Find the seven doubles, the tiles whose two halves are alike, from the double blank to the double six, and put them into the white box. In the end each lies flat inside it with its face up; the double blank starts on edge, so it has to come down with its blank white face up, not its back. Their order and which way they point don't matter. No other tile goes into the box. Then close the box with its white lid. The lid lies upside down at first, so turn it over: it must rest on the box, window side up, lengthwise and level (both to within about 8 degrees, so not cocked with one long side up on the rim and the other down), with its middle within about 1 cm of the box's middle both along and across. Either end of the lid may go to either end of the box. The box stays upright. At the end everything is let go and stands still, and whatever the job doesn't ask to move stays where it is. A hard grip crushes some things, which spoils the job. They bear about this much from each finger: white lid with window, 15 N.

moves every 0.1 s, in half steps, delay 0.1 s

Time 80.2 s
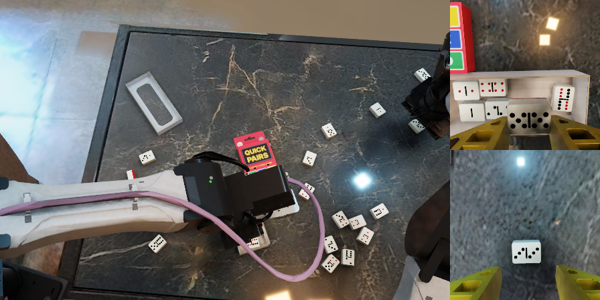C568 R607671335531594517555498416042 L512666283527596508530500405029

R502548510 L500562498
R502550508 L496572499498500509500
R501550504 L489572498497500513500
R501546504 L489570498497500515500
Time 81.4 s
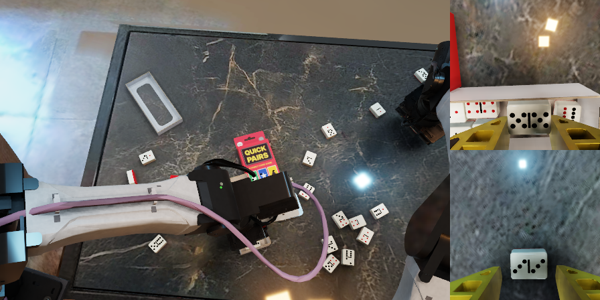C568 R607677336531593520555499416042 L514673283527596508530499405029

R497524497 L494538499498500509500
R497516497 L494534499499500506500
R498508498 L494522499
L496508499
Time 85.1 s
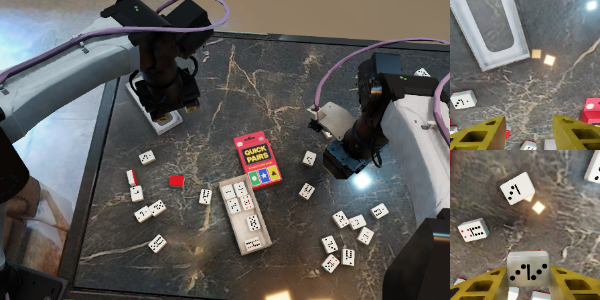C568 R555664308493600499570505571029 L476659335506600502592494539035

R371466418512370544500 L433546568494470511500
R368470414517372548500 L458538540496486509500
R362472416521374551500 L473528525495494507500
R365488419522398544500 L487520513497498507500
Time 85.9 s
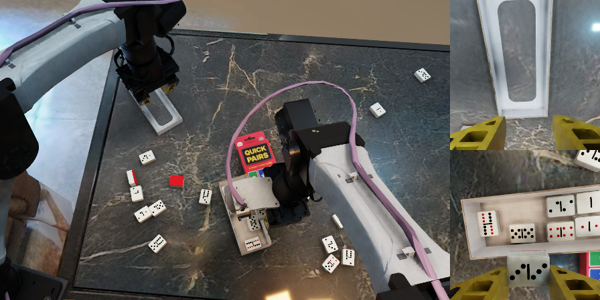C568 R519666286470595488474504597029 L466665347502600500583498556035

R466496477503496514500 L488516503497500507500
R480488484503500512500 L490514502497500505500
R484484485501500512500 L490510502
R488480484500502510500 L492504502
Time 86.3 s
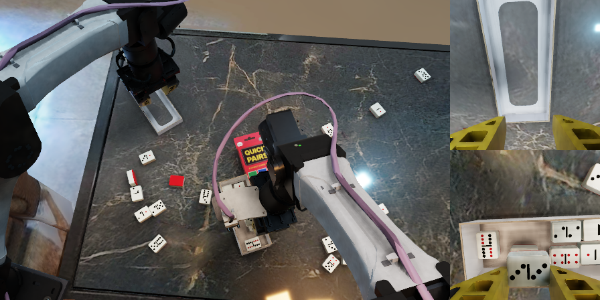C568 R515669284469594489471502596029 L466667347501600499583500556035

R488480484500502510500 L494498501
R488480482500500510500 L498496498
R490480482498500511500
R491482486498500509500
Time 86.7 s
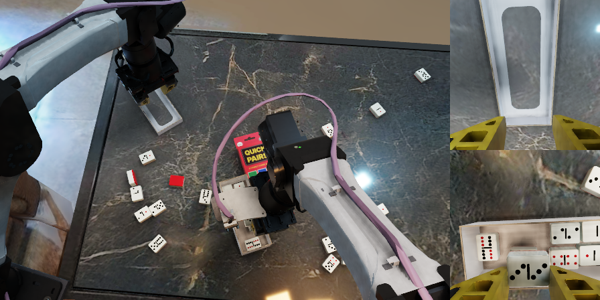C568 R514668284468594490471500596029 L465667347500600499583501556035

R493490489497500507500
R498498490
R500502492
R503500495
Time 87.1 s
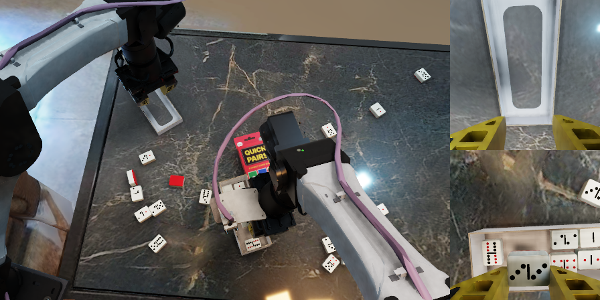C568 R513666283464593490471499596029 L465667347500600499583501556035

hold
hold
hold
hold
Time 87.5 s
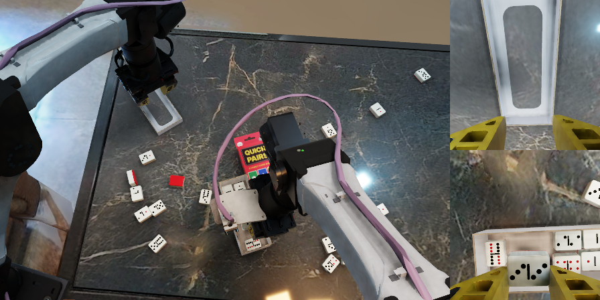C568 R513666282464593489471500596029 L465667347500600499583501556035

hold
R505510503502496502500 L500512502500498500540
R507520505503494503500 L501526504502498500540
R504532507505494503500 L501544506502498498523
R501542514505498503500 L499560506
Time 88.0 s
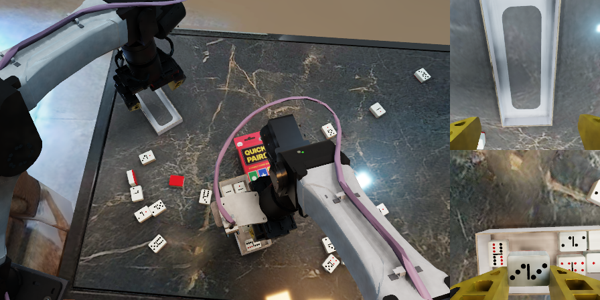C568 R513668281464593488470501595029 L465668347500600499583501556074

R495544515 L499558506
R492546512502498502500 L500554508
R489540507 L499548506
R486534503 L499544504
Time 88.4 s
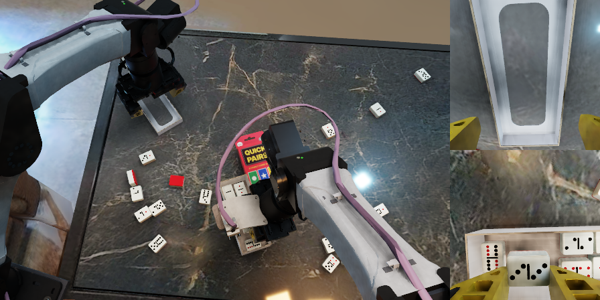C568 R513672281464592489470499595029 L464674347500600499583501556074

R484526503 L499538504
R480524502 L499534504500498500500
R484528502 L498530500
R488534501 L496526499
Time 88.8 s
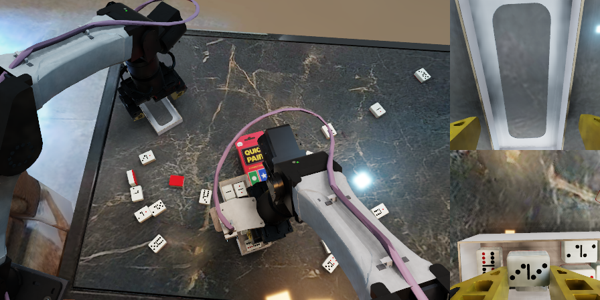C568 R512674281463592490469498595029 L464677347501600500583500556074

R492532502 L495522497
R493526504 L496518499
R493520506 L496516499
R493518504 L496516499
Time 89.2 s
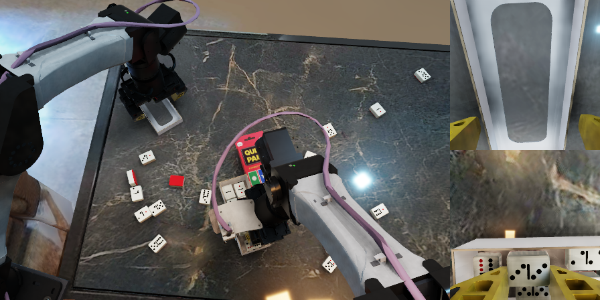C568 R511676281463592490469498595029 L464678347501600500583500556074

R495516503 L496516499
R498508500 L496514499
L498512498
L498508500
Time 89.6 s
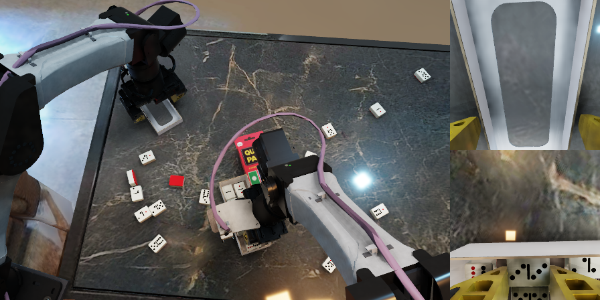C568 R511678281463592490469499595029 L464680347500600499583500556074

hold
hold
hold
hold
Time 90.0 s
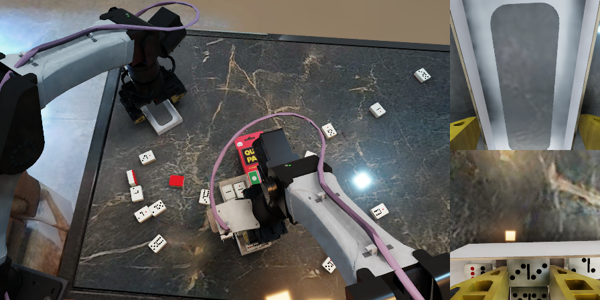C568 R511678281463592490469499595029 L464680347500600499583500556074

R500500500498500500506 L500498498498500500495
R500500500498500500506 L500498498498500500495
L500498498498500500495
L500498498498500500495
L500496500500500500495
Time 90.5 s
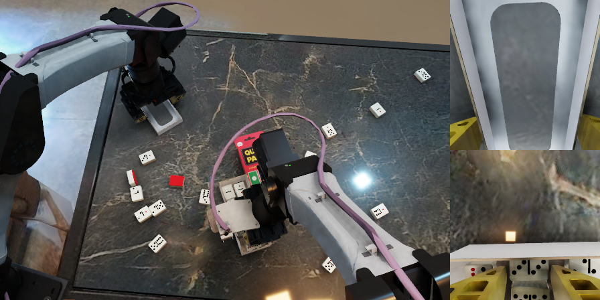C568 R511678281463592489469499595034 L464681347500600499583501556069

L502496500500500500495
L502496500500500500495
L502496500
L502496502
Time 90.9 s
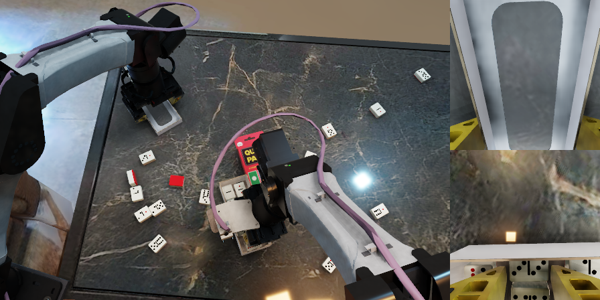C568 R510678281463592489469499595034 L464681347500600498583501556063

L502496502
L502498502
L502490502
L500480502
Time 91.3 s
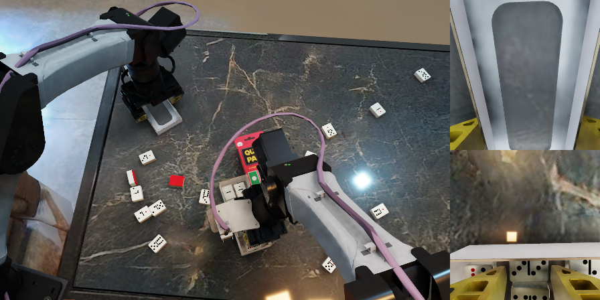C568 R511678281463592488469500595034 L464680347500600498583501556063

L497450495498500502500
R501498504 L488424484495500505500
R497490505 L511406467492528481500
R495482505 L534396451492554457500
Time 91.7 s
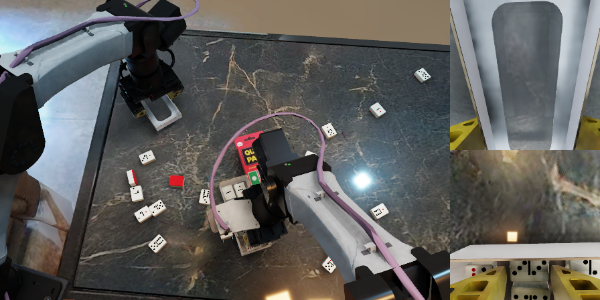C568 R511678281463592488469500595034 L464675347499600497583502556063

R500462502500500498500 L555388433499584429500
R508444498 L569380423507600410500
R513420493498502498500 L574384420519604400500
R516400490 L582392425530604393500
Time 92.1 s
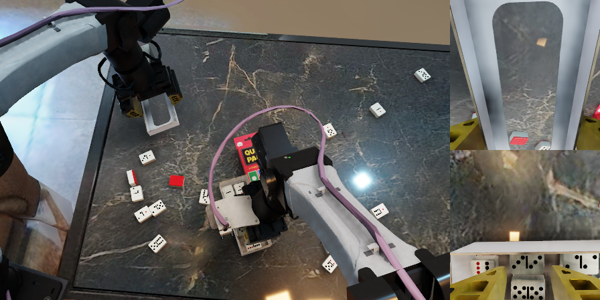C568 R510674281464592486469502595034 L469662337525596488594479527063

R511384504503518516500 L585400422541600389500
R509380514505536532500 L589398421550596384500
R504382528499558560500 L587394423561588380500
R497382542495572581500 L586386426569582376500
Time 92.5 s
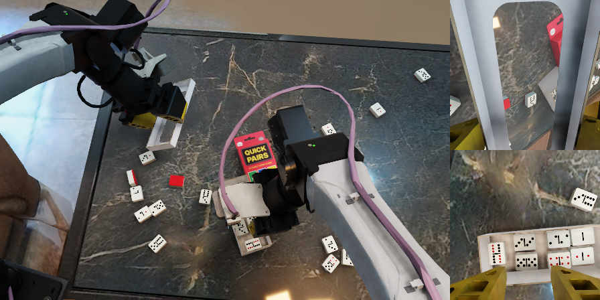C568 R513659283455589492480499598034 L477652323559578478577438485063

R493382544486574595500 L582378428580570372500
R493386541480570603500 L584370426587564368500
R490382537471558609500 L578358427597550364500
R491378533466550614500 L575340432605540362500
